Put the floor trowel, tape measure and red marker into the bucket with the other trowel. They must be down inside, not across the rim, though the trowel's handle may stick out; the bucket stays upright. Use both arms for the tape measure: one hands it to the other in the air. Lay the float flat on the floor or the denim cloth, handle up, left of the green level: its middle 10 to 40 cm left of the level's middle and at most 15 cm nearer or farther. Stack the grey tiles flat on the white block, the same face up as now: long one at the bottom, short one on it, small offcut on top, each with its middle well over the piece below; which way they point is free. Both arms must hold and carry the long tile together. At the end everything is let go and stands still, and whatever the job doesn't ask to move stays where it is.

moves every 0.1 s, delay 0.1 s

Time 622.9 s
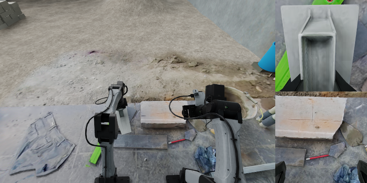C549 R570640334497588548600501504098 L463692373492599508596506526029

L472497493502515491490
L479495492502512492490
L479495491503513493490
L479497491504514492490
L474498490505515491490
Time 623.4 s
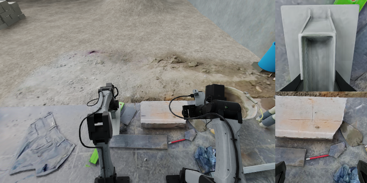C549 R570640334497588548600501504098 L450695372497600507599502514029

L480495491504512492490
L480494490506512493490
L481495489507514493490
L479497487508515492490
L473497484509515493490
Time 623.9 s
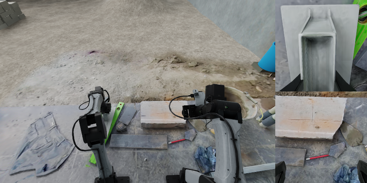C549 R570640334497588548600501504098 L436699369503600509600497501029

L472497483510517493490
L477495483510517494490
L479495482512518495490
L480496481513519496490
L484495482512518496490
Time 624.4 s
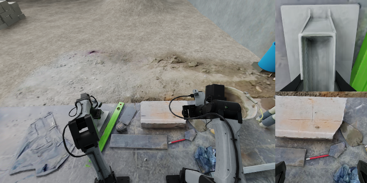C549 R570640334497588548600501504098 L420704361507599515599495486029

L486496483512518497490
L490496485512518497490
L496494487511515497490
L499494491511513497490
L502495493510511497490
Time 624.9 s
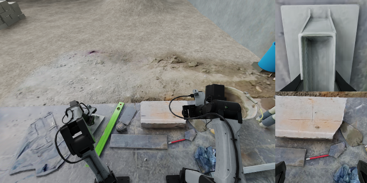C549 R570640334497588548600501504098 L409707354509597522595498469029

L505497495509509497490
L506498495508507497490
L509497495506504496490
L510498496505503495490
L511501496504502495490
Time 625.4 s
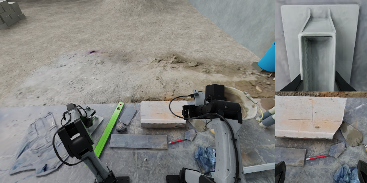C549 R570640334497588548600501504098 L407709353510596526592501462029

L511502496504502495490
L512504495503501495490
L512506494502501495490
L513507494502501495490
L513507493501500495490
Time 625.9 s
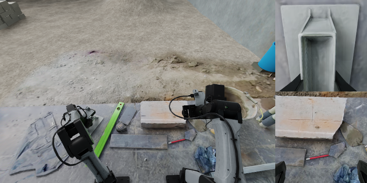C549 R570640334497588548600501504098 L406710354509595529592503461029

L513506492500500495490
L513505492500500495490
L513505492500500495490
L513505492500501495490
L513505492500501495490
L512505493500500495490
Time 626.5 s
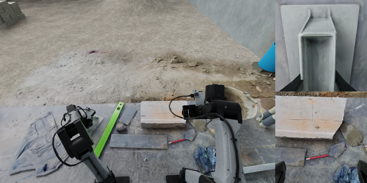C549 R570640334497588548600501504098 L406710353509595529592503461029

L511505495500500495490
L510505496500500495490
L510505496500500495490
L509505497500500495490
L508504498499500495490
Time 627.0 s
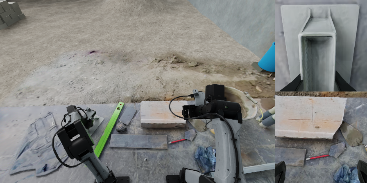C549 R570640334497588548600501504098 L407710352510595530592503460029

L507504499500500496490
L506504500500500496490
L506504499500500496490
L506504499500500496490
L506504499500500496490
L506504500500500496490
L506504500500500496490
L506504499500500496490
L506504499500500496490
L506504500500500496490
R497510498498492497460 L503502500500500498490
R495521495496484495460 L500500500500500500490
R492531493494474492464 L500500501500500500537
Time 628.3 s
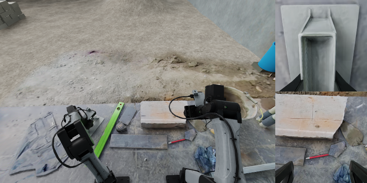C549 R570642334497589546600500507068 L407710352510595530592503460029

R489532491495468490482 L500500500500500500536
R488532490496464490492 L499490499500500500527
R487533490496462490500 L495477500
R486534490496460490500 L495466502502500503500
R486535490496459490500 L493456507506501506500
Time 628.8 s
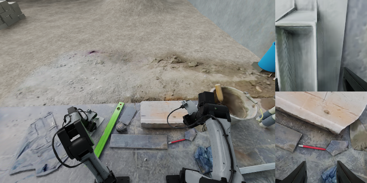C549 R568658330492594532590493543041 L411711348516596524592495460064

R486535490496459490500 L502445508508502508500
R487534490496459491500 L511440508510504508500
R488535490496460491500 L526440503509505507500
R490536490496460490500 L541446498508507505500
R491539489495460490500 L550455491507509503500
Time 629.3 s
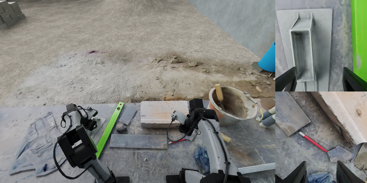C549 R563674326489597520558491581041 L418696345515595527590498457064

R493540489494460490500 L550459488507510501500
R493542489493460490500 L546461493510514497500
R494542489492460491500 L542460499513518493500
R494542489493461491500 L541462502517523490500
R495542489493462491500 L543462503519527488500
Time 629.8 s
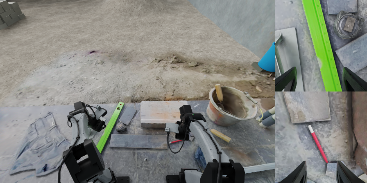C549 R559693322493600506508495600041 L439683339529591530581494442064

R497543490494470493500 L541464503520528488500
R499544492495477494500 L537466504520527489500
R501529493497486496500 L524473507517519494500
R501514493497491497500 L513478509514512498500
R500504498499495498500 L506482508511507501500
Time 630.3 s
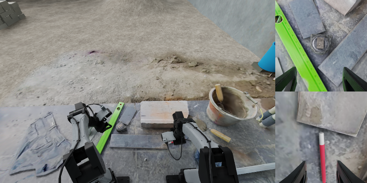C549 R558706319498600500483500598041 L450677339550580533564492424064

R500502500500497499500 L503484507508505503500
R500502500 L502485506507504503500
R500502499 L501486506507504504500
R500502499 L500486506506503504500
L499488506505502503500
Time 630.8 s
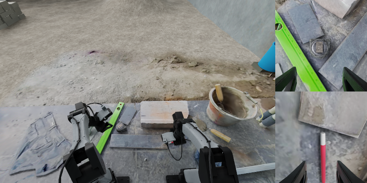C549 R558707319498600500480500598041 L452674340551578535561496421064

L499492504503500502500
L499498501
hold
hold
hold
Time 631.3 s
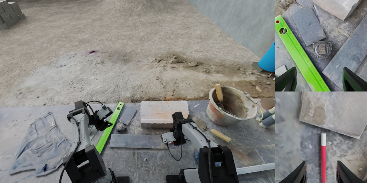C549 R558707319498600500479500598041 L452672340551578537560499420064

R498511502
R497521504
R498523500
R499519497
R500514499
R500512499
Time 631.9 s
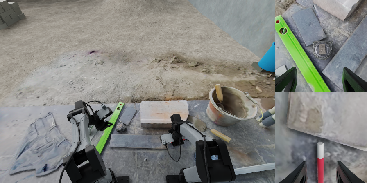C549 R557715320498600500478500598041 L452672340551578537560499420064

R500507499
R500504498
R500504498
R500504498
R500504498
R500504498
R500504498499501500460
R500504498499501500460
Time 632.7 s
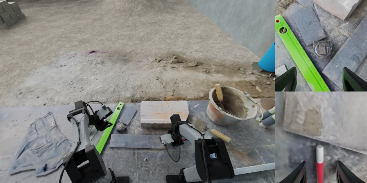C549 R557716320499600500478500598016 L452672340550578537560499420064

R500504498499501500485
R500504497498501500494
R500504497498501500494
R500504497498501500494
R502497501500502500494
R505491505502502501494
R507487505
R507484506
R511476508503502500494
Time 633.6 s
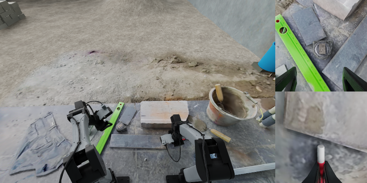C549 R558716319499600498478502598008 L452672340550578537560499420064

R514467512505502500494
R517462513506501500494
R518462510505499501494
R513472509504498501494
R508481512505499500494
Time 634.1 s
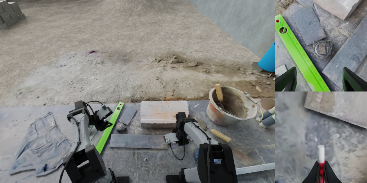C549 R563708317499600495479505598008 L452672340550578537560499420064

R504486511506499500494
R504487510505501500494
R504487510505501500494
R504487510505501500494
R503489509505501500494
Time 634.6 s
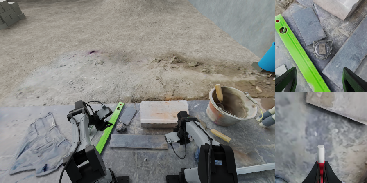C549 R564705319499600497477502597008 L452672340550578537560499420064

R501493505503501500494
R500497502
hold
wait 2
R511489510502506499494
R522479520505511497494
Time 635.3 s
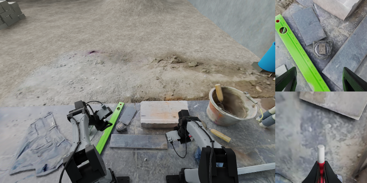C549 R565703320499600500479500598008 L452672340550578537560499420064

R534469533508516494494
R539467535508519493494
R543467536507521493494
R544469535506522493494
R545469535507523493494
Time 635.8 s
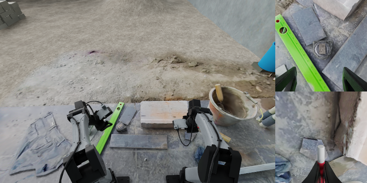C549 R578687335506599514500486599008 L452672340550578537560499420064

R545470535507523494494
R546470534508524494494
R547471534509524495494
R548473533510524495494
R549474533510525496494
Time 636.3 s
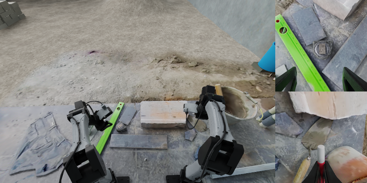C549 R597670350520595525526470592008 L452672340550578537560499420064

R548478531511525497494
R547482530512525498494
R546488527513526501494
R546492527514526503494
R545499526515526505494
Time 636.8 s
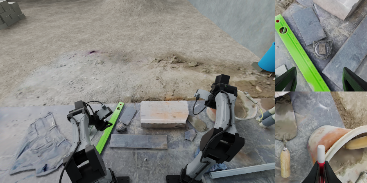C549 R618656364533587536553451569008 L452672340550578537560499420064

R544504526515525507494
R541510523515524511494
R540515522515524513494
R539520521516523515494
R538524521516523517494
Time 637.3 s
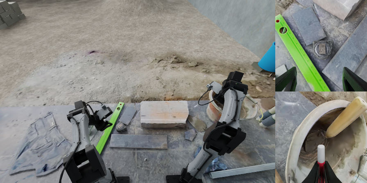C549 R636655371538582542575446538008 L452672340550578537560499420064

R539530519516523519494
R540534519517523520494
R540538517517523521494
R539540515517522522494
R538542513517522522494
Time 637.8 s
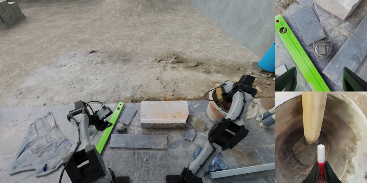C549 R654664375535581547591459502008 L452672340550578537560499420064

R538543512517521522494
R537550510515521519494
R538556509513521517494
R531561505506519512494
R525564502501517508494
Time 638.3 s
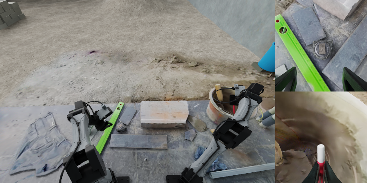C549 R670676377535577553593477473008 L452672340550578537560499420064

R518558500498514503494
R513556496495513501494
R508559493493511502494
R506557493493509502494
R502556494493507503494
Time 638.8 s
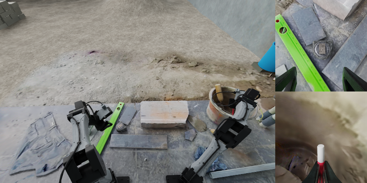C549 R679688378543575549588477458008 L452672340550578537560499420064

R498555495494505504494
R496547496494503504494
R495540496495502505494
R496534498496501504494
R495533498496501504494
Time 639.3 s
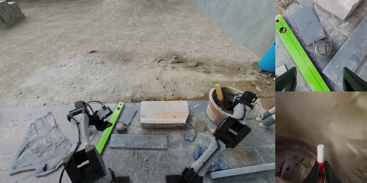C549 R680694377546576546586475455008 L452672340550578537560499420064

R495533499496501504494
R494533499496501504494
R495529498496501504494
R496519499497501503494
R498506501
R498500502
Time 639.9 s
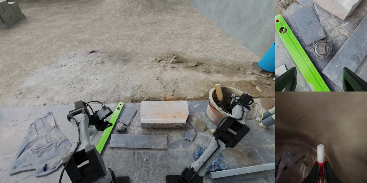C549 R680702376544579542586476455008 L452672340550578537560499420064

R498500502
R498500502
R499500502
R499500502
R499499502
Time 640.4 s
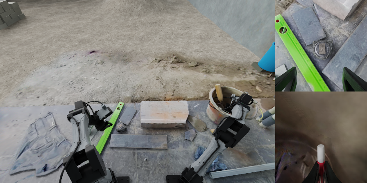C549 R679702376544579542586476455008 L452672340550578537560499420064

R499499502
hold
hold
hold
hold
hold
